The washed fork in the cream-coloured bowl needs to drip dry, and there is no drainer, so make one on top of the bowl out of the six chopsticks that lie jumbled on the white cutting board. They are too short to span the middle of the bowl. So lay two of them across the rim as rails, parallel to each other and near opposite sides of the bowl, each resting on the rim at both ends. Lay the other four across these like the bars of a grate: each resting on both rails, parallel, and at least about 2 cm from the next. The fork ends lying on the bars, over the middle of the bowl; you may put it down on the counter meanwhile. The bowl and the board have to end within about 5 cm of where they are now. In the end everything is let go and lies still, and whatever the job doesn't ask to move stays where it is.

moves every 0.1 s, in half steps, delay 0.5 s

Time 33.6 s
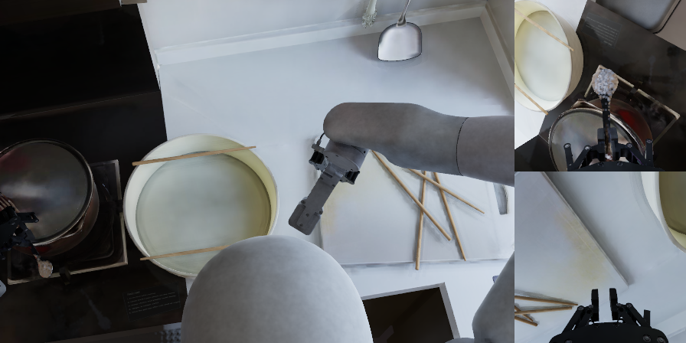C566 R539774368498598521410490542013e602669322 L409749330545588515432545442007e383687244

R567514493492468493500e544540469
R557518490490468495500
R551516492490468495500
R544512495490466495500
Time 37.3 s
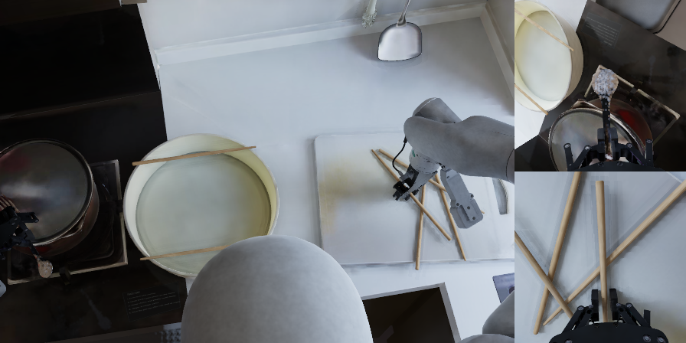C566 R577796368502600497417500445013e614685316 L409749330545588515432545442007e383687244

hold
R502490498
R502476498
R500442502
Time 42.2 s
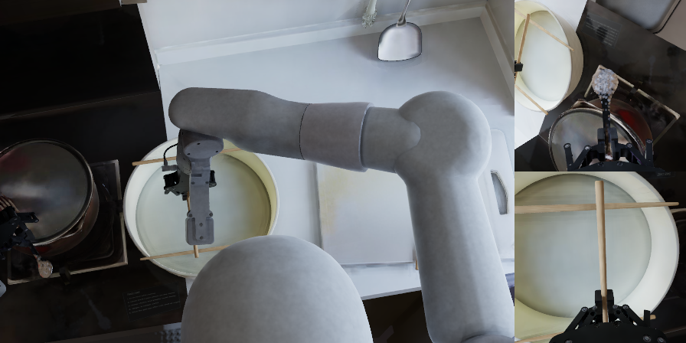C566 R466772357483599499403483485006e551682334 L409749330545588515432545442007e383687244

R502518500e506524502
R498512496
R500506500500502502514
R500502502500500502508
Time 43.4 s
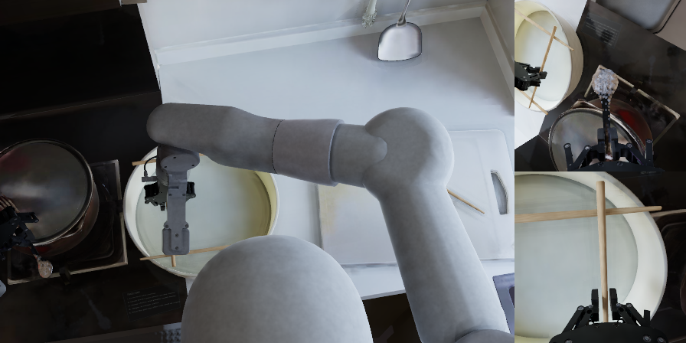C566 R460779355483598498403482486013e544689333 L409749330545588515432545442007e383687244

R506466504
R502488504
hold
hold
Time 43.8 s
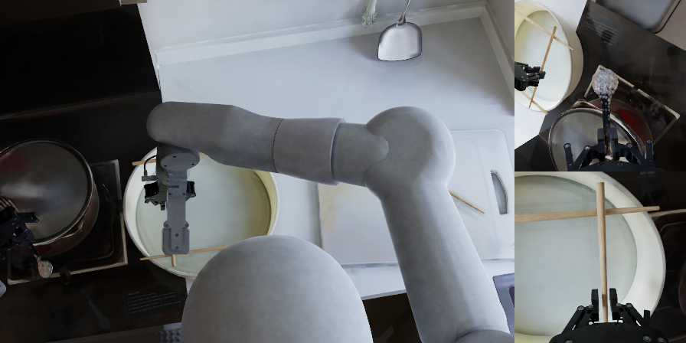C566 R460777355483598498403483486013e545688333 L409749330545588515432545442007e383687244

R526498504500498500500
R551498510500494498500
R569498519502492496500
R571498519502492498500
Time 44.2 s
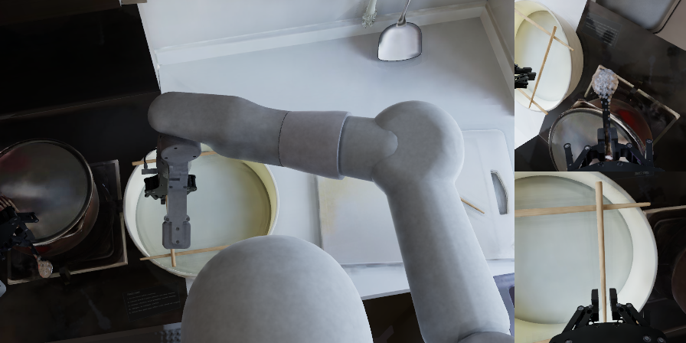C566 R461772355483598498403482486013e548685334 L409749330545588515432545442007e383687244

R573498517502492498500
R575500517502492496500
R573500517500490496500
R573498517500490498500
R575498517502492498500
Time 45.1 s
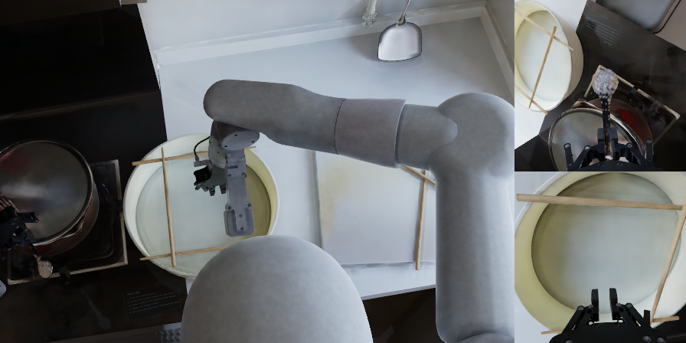C566 R486771361486599498405486473013e567681335 L409749330545588515432545442007e383687244

R573500515502492496500
R573500513500492498500
R573502515500492498500
R573506515500492498500
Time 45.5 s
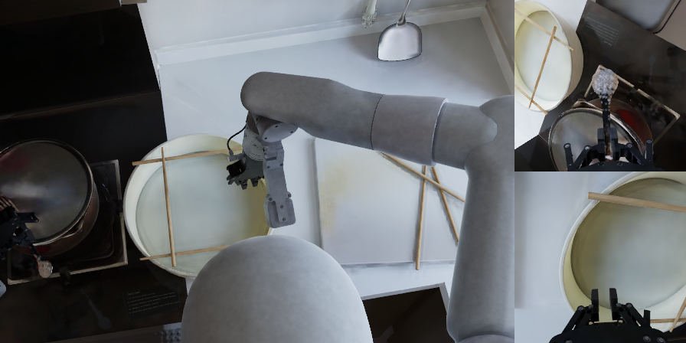C566 R501770364487599498407487466013e578680334 L409749330545588515432545442007e383687244

R571508513500492498500
R573510511500492498500
R571512511500492498500
R569516511500492498500e541526481
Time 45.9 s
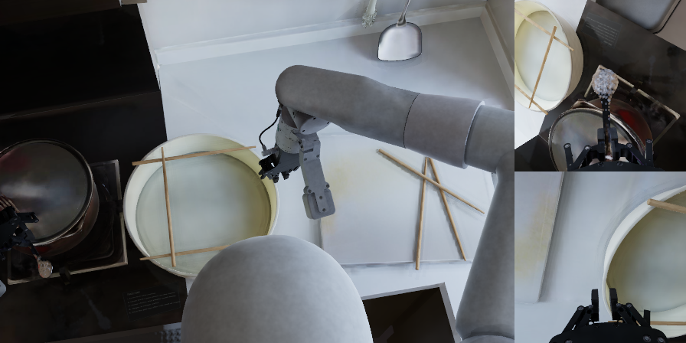C566 R515770367490599498409490460013e588680331 L409749330545588515432545442007e383687244

R567518511498490498500
R568520509498492498500
R569520511500494498500
R567520511498492498500
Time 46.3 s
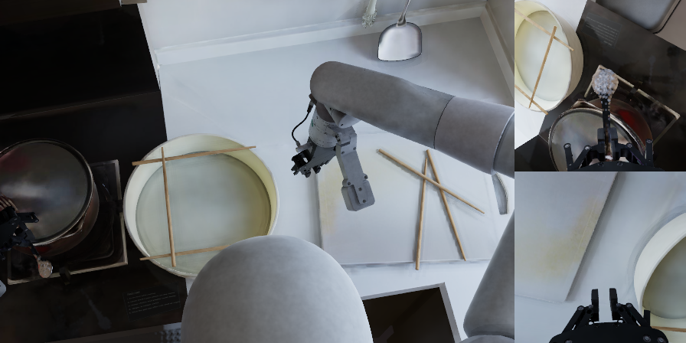C566 R530772370492600499412492453013e597682328 L409749330545588515432545442007e383687244

R567520511498490498500
R573516513500488496500
R573514513500488496500
R571514513500486496500
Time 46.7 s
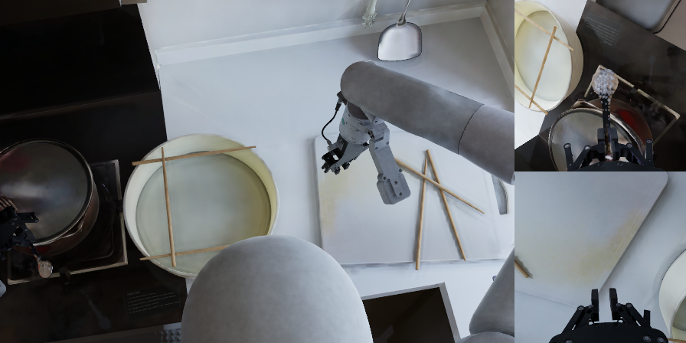C566 R544775373494600499416494446013e604685324 L409749330545588515432545442007e383687244

R569516513500484496500
R564516509498482494500e498476498
R554514508498482494500e490468501
R545506513500482494500
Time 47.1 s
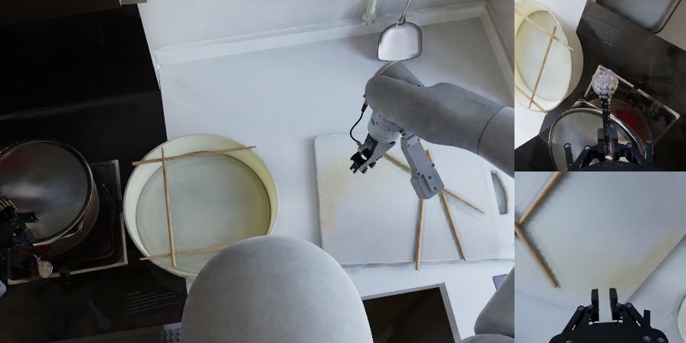C566 R556779375495600498420495440013e607684322 L409749330545588515432545442007e383687244

R526502508500492498500
R520504503500494498500
R522506504500492498500
R524506504500494498500
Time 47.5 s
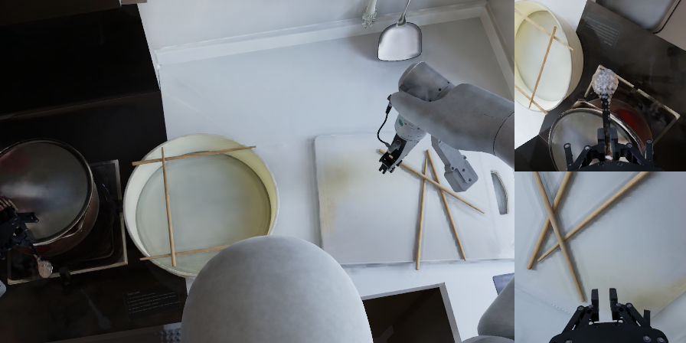C566 R569783377499600497429497430013e609681320 L409749330545588515432545442007e383687244

R518504503500494498500
R516502503
R514502503500496498500
R512502503e508512497
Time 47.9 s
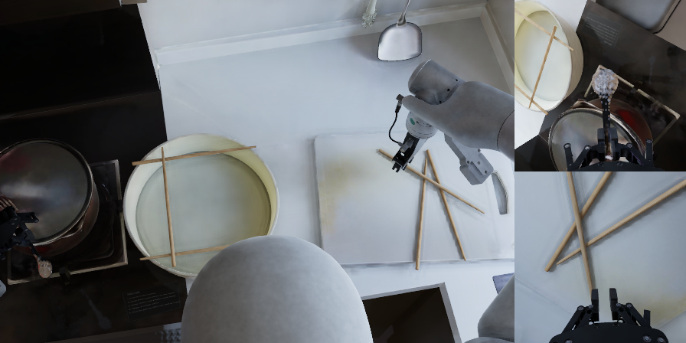C566 R574784379501600498435499424013e608679321 L409749330545588515432545442007e383687244

R512504501500496498500e510516497
R510506499
R508504499
hold
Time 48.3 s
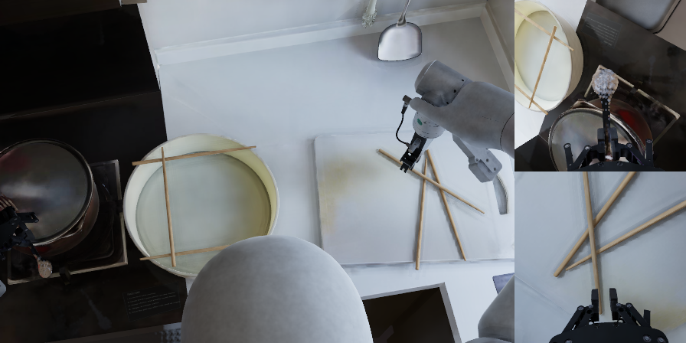C566 R578785380502600498438500421013e608679320 L409749330545588515432545442007e383687244

hold
hold
hold
R502520500
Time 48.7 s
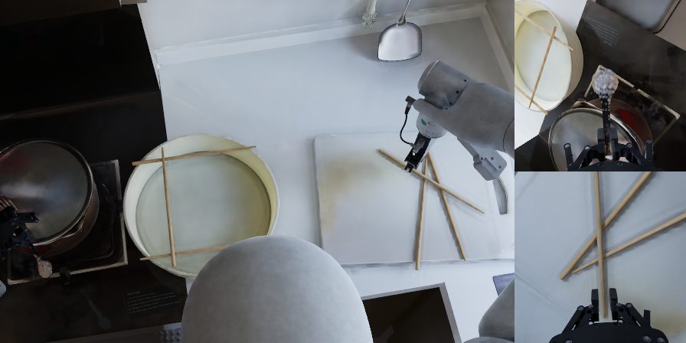C566 R580785380503600498440500420013e609680320 L409749330545588515432545442007e383687244

R502538500
R498544496
R496542498
R496534498
R496526498
R496514500
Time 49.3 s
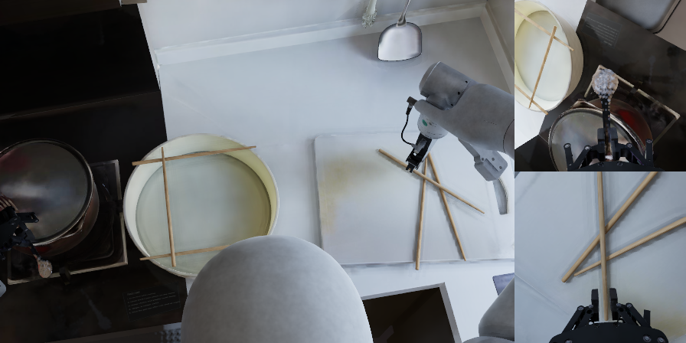C566 R581788380503600499440501420013e609681320 L409749330545588515432545442007e383687244

R496508500e502516500
R496502502500498500487e504512498
R498502498498500502487
R498500500498500500495
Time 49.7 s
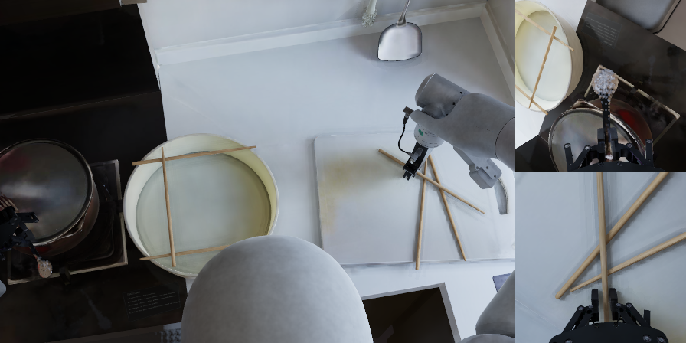C566 R581795380503600498440501420013e608685322 L409749330545588515432545442007e383687244

hold
hold
hold
R500488500
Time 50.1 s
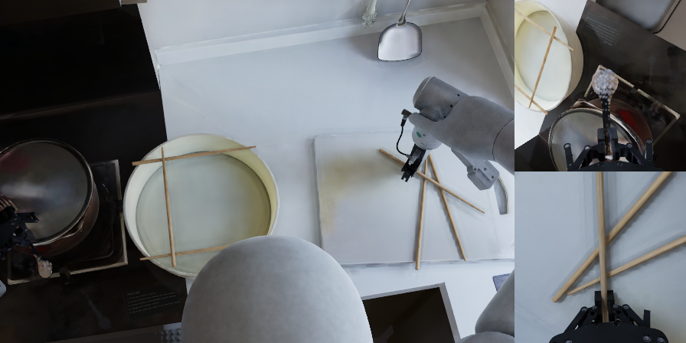C566 R581797380503600498440500420006e608687322 L409749330545588515432545442007e383687244

R500476500
R500444500
R502418500
R500440506
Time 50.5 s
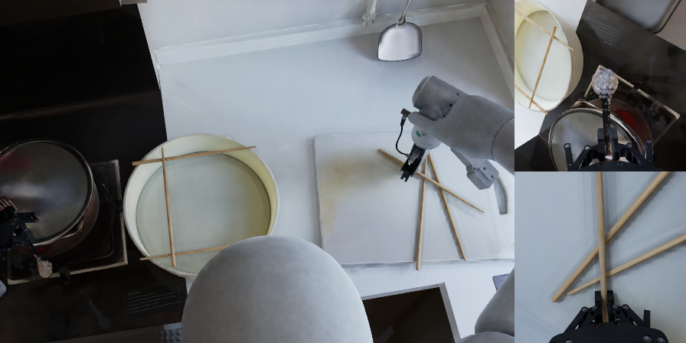C566 R580797380503600498440500420006e607687322 L409749330545588515432545442007e383687244

R500478506
hold
hold
hold
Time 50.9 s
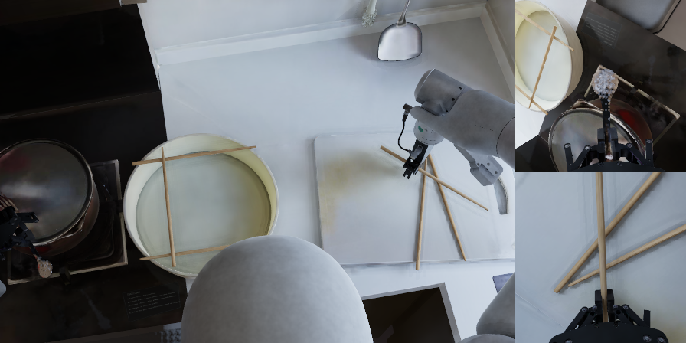C566 R580789379503600496440499420006e608684321 L409749330545588515432545442007e383687244

R478492496500504502496
R456484495500508502496
R436478493502510504496
R432478493502512504496
R430480491500512504496e483494513
R432480491500512504496e471476516
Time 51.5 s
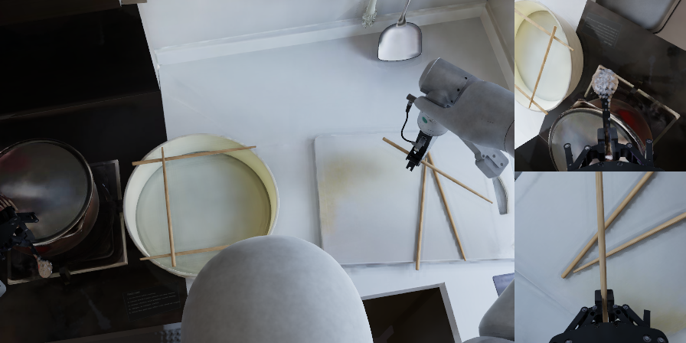C566 R579784380503600497439500421006e609681320 L409749330545588515432545442007e383687244

R436476495502510502496
R436474495502510502496
R434476493500510502496e463468515
R434476495500510502496e457460517
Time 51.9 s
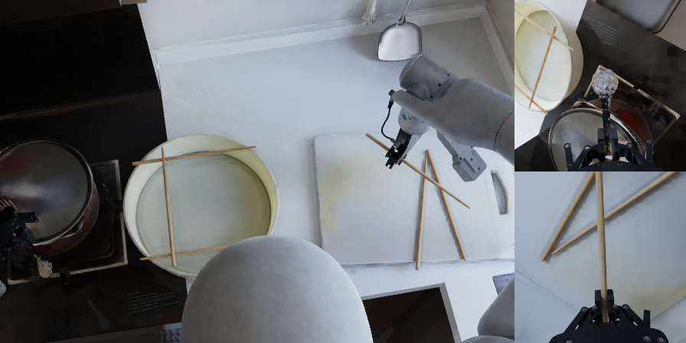C566 R566779378500600497431498427006e608681321 L409749330545588515432545442007e383687244

R436478499502510502496
R434480499502512502496
R434484495502512502496
R432486497502510502496
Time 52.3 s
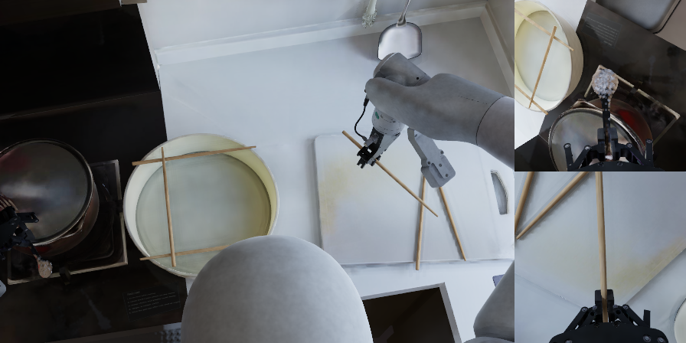C566 R555776376498600497426496433006e603677323 L409749330545588515432545442007e383687244

R432490495500510502496
R432494495500512502496
R434496495502512502496
R434498495502512502496e465508514
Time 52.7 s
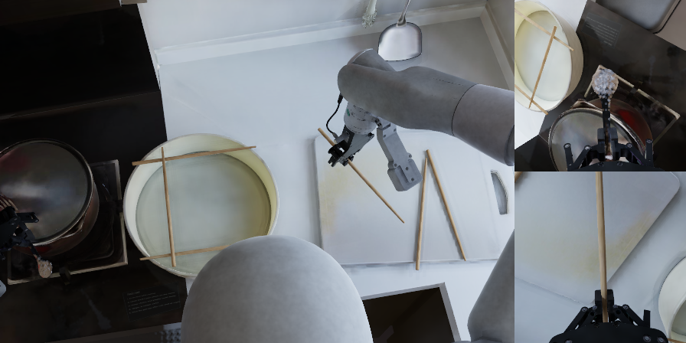C566 R541772375495600497420494441006e594671326 L409749330545588515432545442007e383687244

R432500495500512502496e469518514
R426502491498512504496
R428502491500512504496
R428500493500512502496
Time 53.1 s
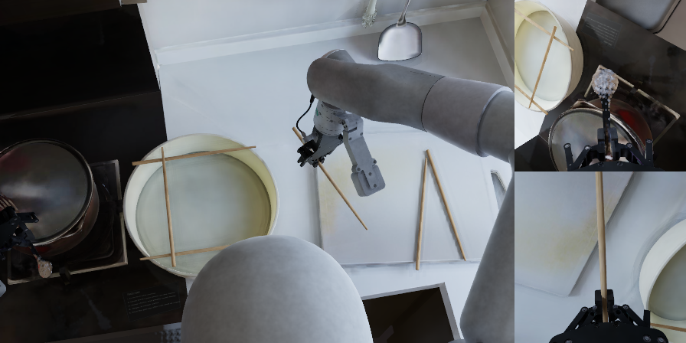C566 R526770373492600497414492450006e584667329 L409749330545588515432545442007e383687244

R430500493500512502496e463520511
R428500493500510504496e465526512
R427504487498512506496
R427502489498512504496
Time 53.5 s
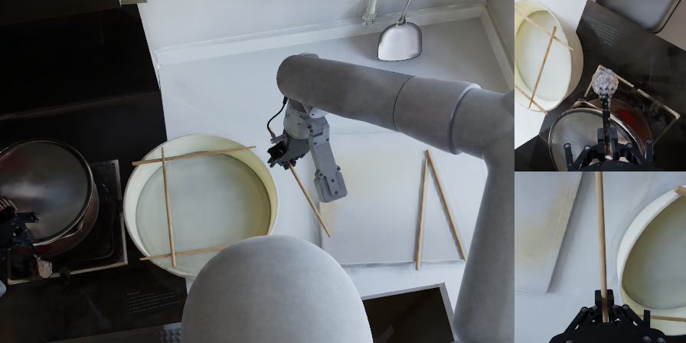C566 R512770372490599498410490459006e576669331 L409749330545588515432545442007e383687244

R426500491498512504496
R426500493500512504496
R429502489498512504496e460532505
R429504489498512504496e462540505
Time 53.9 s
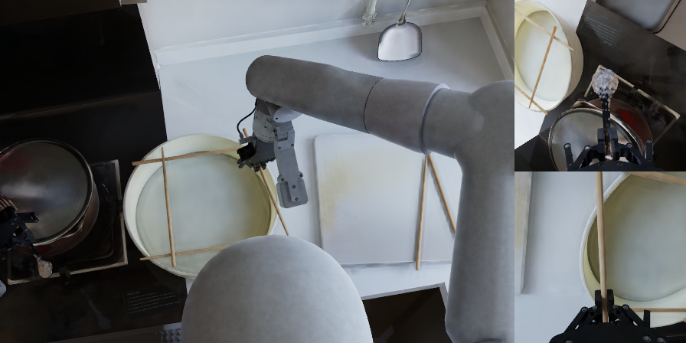C566 R499770370488599498406488468006e568671333 L409749330545588515432545442007e383687244

R429516487496514504496
R429524485496512504496
R439530488498508504496
R449532490e466550500
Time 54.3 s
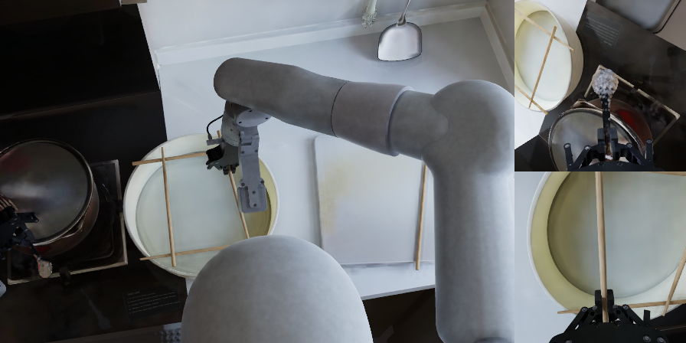C566 R485770369486599499404486476006e558674334 L409749330545588515432545442007e383687244

R469520492e484542501
R485518491
R496518498
R496514498
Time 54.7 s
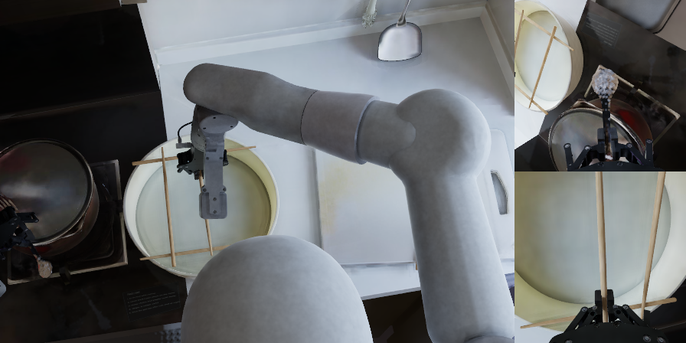C566 R473773368483599498403483485006e551680334 L409749330545588515432545442007e383687244

R498510498
R498504502500502500514
R498502502500502500508e504512502
Re504512502
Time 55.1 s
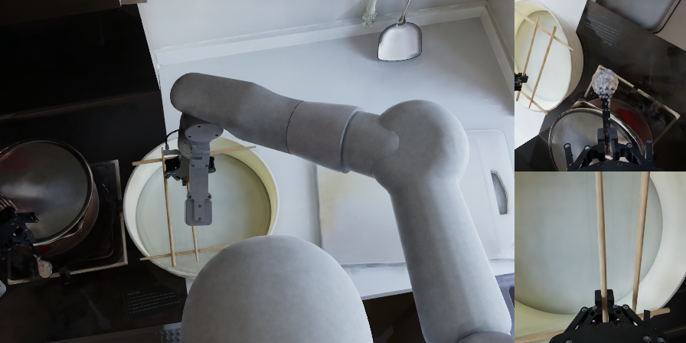C566 R468777367483598498403483485006e548686334 L409749330545588515432545442007e383687244

hold
hold
hold
R502492500
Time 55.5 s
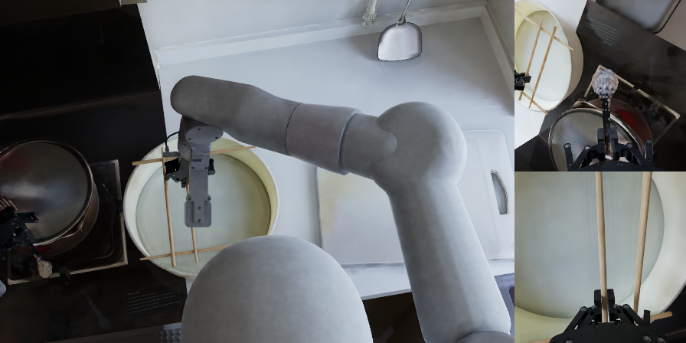C566 R468779367483598498403483486011e547687334 L409749330545588515432545442007e383687244

R502484500
R504464500
R506450500
R504464502
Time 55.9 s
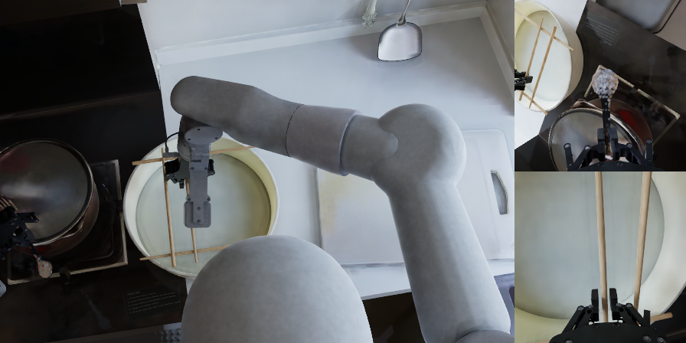C566 R468779366483598498403482486013e548688334 L409749330545588515432545442007e383687244

R502486502
hold
hold
hold
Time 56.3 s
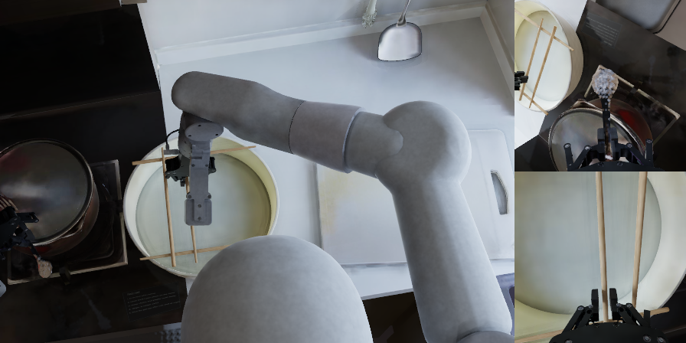C566 R469773366483598497402483486013e549686334 L409749330545588515432545442007e383687244

hold
R524498498
R549498493500502498500
R566498497
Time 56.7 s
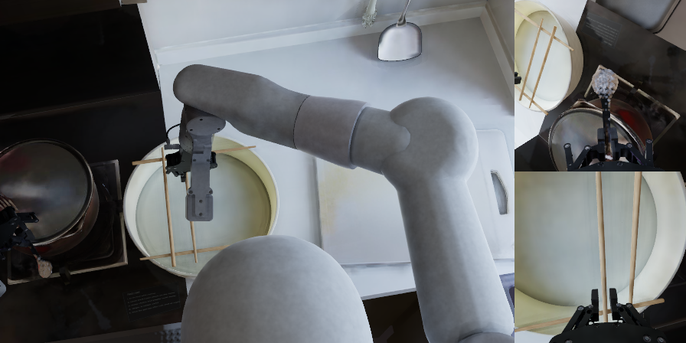C566 R470772367483598498403482486013e551684335 L409749330545588515432545442007e383687244

R573498495500504498500
R575498495500506496500
R575498493500506496500
R573498493
R575498493500504498500
R573498493500506498500
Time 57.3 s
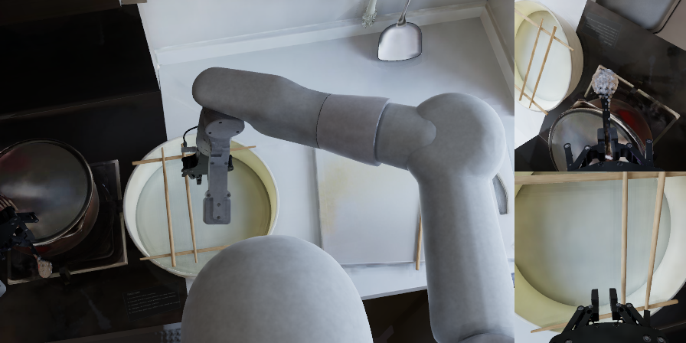C566 R479771365483599498402483487013e560682335 L409749330545588515432545442007e383687244

R573498493500506498500
R573498493500506498500
R573500493500506498500
R573500493500504496500
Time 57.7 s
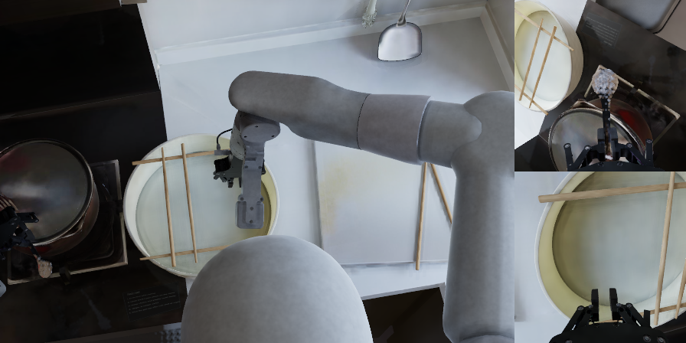C566 R493771363485599498402485490013e573679334 L409749330545588515432545442007e383687244

R573502493498504496500
R573504493498504498500
R575508493500506498500
R573510491
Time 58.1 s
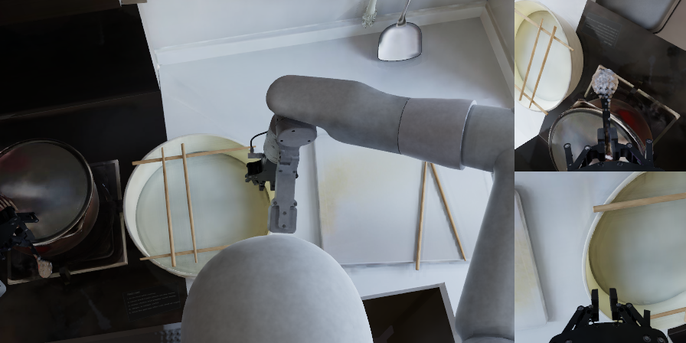C566 R509770361487599499401487495013e587677331 L409749330545588515432545442007e383687244

R571512489500504498500
R571514489498506498500
R569516489498506498500
R569518491500506498500
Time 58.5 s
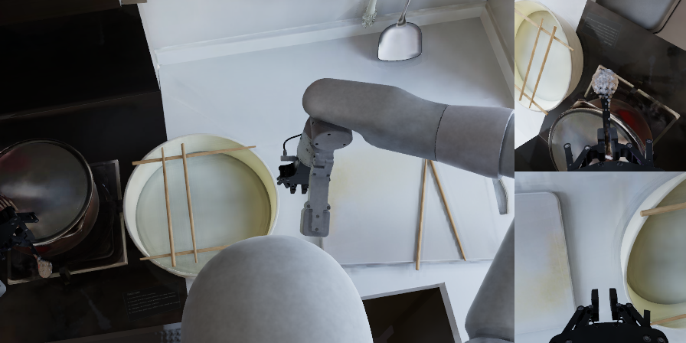C566 R522771360489599499401489497013e596676327 L409749330545588515432545442007e383687244

R569518489
R569518489498504498500
R569520489498506496500
R569520489500506496500
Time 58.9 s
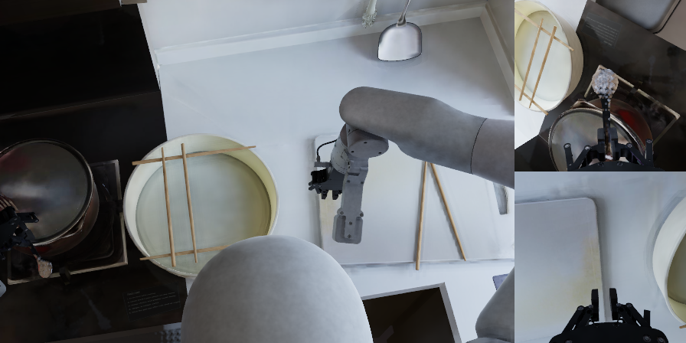C566 R538774358490600499400490501013e608677320 L409749330545588515432545442007e383687244

R571520489498508496500
R569520489498510496500
R569520489500510496500
R563518488498510496500
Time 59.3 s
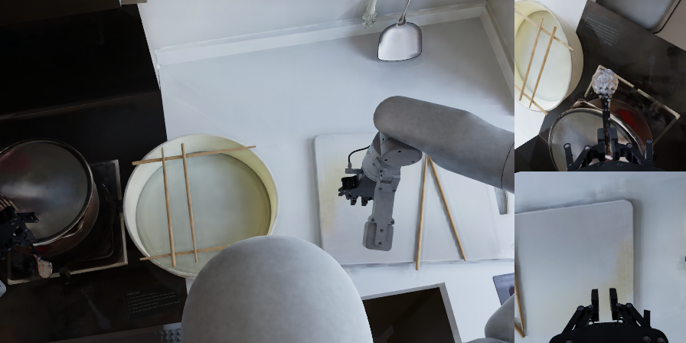C566 R552777356492600499400492504013e616679313 L409749330545588515432545442007e383687244

R555514490498510496500
R545512493500508496500e520518473
R526508496e513516483
R519508493498502498500
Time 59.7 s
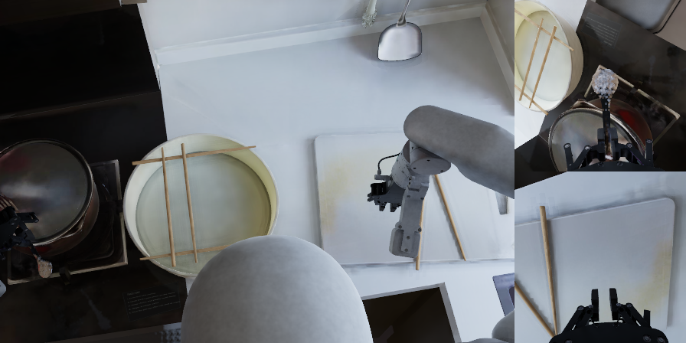C566 R564781354495600500401495509013e622682307 L409749330545588515432545442007e383687244

R522508496500502498500
R522506498500504498500
R519506493
R514506495
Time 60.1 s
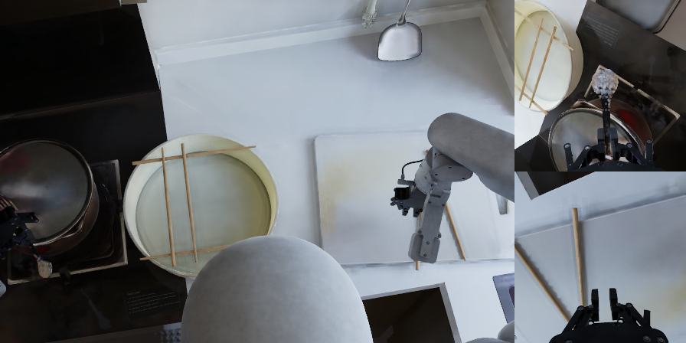C566 R574783353497600500401498515013e626684301 L409749330545588515432545442007e383687244

R514506497500502498500
R514506497
R514506495
R512506495498502498500
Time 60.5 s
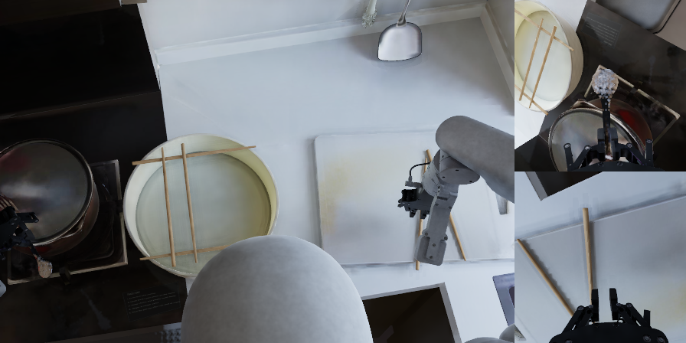C566 R577784352499600500401499517013e628685299 L409749330545588515432545442007e383687244

R508504497
R504504498
R502504498
R500502496
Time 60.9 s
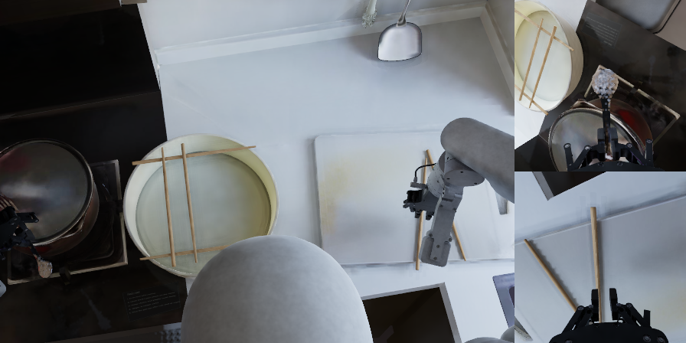C566 R580785352499600501402499518013e629686297 L409749330545588515432545442007e383687244

R500502498
hold
hold
hold
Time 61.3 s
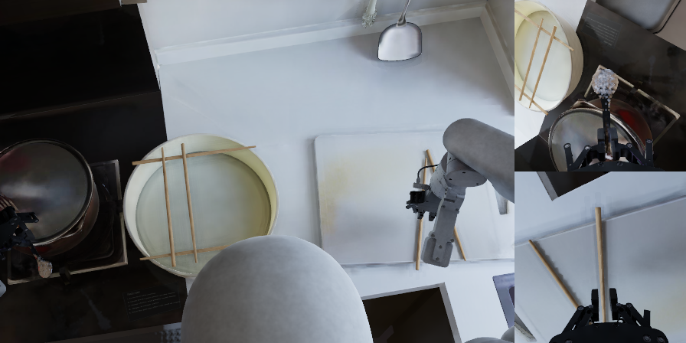C566 R581785352500600500402500519013e629686297 L409749330545588515432545442007e383687244

hold
R500518500
R500538500
R502544496
R502544496
R502536498
R502528498e498518504
R502516498e502516500
R500510496
R502506498500500500487
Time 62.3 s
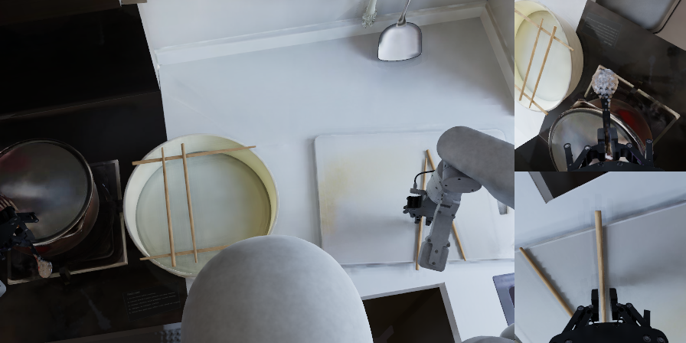C566 R581793352500600500402500519013e628687299 L409749330545588515432545442007e383687244

R502504498500500500488
R504502498500500500495
R504502498
R504502498
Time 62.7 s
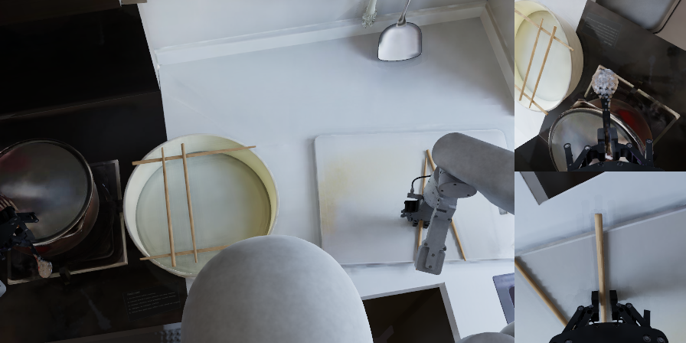C566 R581797352500600500402500519013e627689301 L409749330545588515432545442007e383687244

R504488498
R504476498
R500442502
R498414506
